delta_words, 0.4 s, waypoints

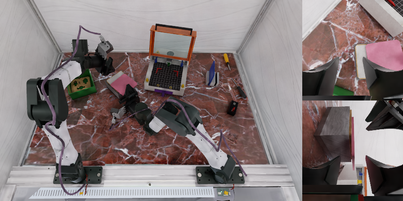R -112 788 526, -61 0 79, 0 -100 0, 59. L -205 723 637, 63 52 58, 64 7 -77, 53. Camera 857, 1 86 51, 100 -1 0

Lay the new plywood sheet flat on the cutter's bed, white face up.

R right 1 up 1 away 2 tipaway 0 close 1 L right 0 tipaway 0 close 1
